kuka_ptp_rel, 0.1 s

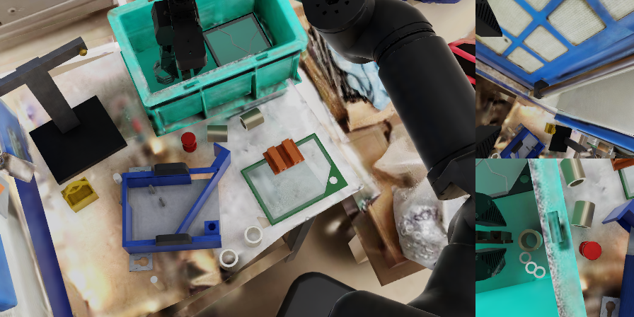R joints -88 -46 116 -35 -8 -49 69, 526 -419 63, -4 4 -100, 77 64 0, 30. L joints 136 39 -171 -117 -164 69 47, 265 227 540, 56 -11 -82, -18 -98 1, 108. Camera 178 19 1032, 16 -31 -94, -88 -47 0

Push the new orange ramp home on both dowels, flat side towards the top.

R: PTP_REL {A1 -3.37, A2 -2.33, A3 -0.23, A4 -4.27, A5 -1.04, A6 1.78, A7 3.18}
R: GRIP(30.2)
